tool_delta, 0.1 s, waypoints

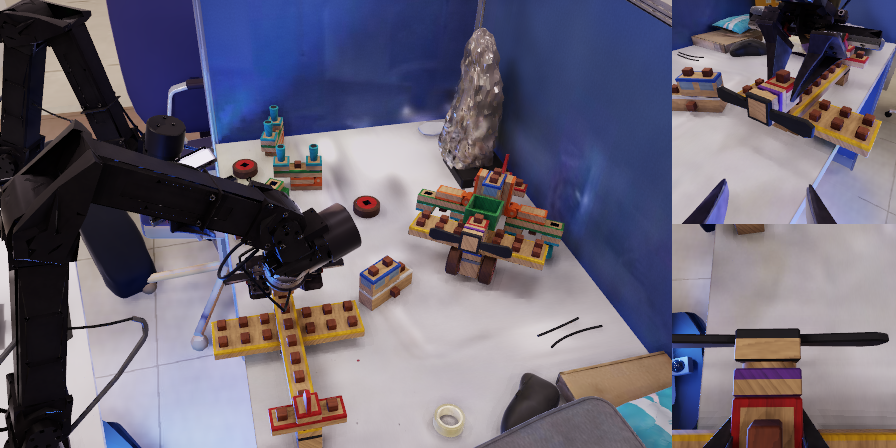R -80 658 682, -13 79 59, 98 0 22, 31. L -182 644 795, 71 18 -68, -69 0 -72, 45. Camera 740, 0 63 78, 100 0 0

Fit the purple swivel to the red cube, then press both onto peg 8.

R499500500500500500469 L500500500501500500501
